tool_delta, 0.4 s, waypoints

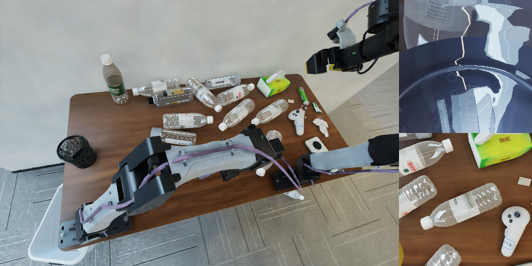R 452 365 470, -12 88 47, 97 1 24, 94. L 144 577 214, -17 93 32, 41 36 -84, 67. Camera 687, 12 87 48, 99 -13 0

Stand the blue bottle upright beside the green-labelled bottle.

R500500500500500500501 L514453492517524483493
